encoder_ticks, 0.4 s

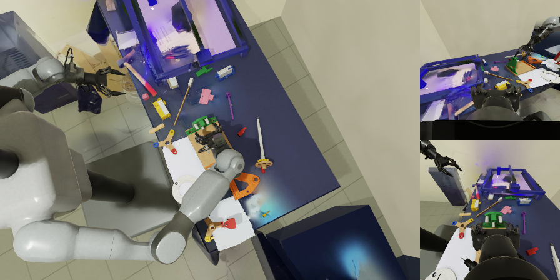R joints 3 64 -45 56 29 -9 -67, 570 44 137, -10 72 -69, 99 13 0, 81. L joints 116 -69 -73 -137 -23 33 31, 305 338 209, 80 -20 -56, -26 -96 -4, 89. Camera 461 -308 1344, 9 23 -97, 93 -36 0
2085,2772,1539,2690,2377,1941,1284,81,3364,1261,1218,492,1791,2420,2404,89

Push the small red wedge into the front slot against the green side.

2092,2760,1543,2696,2379,1939,1279,77,3364,1261,1218,492,1791,2420,2404,89
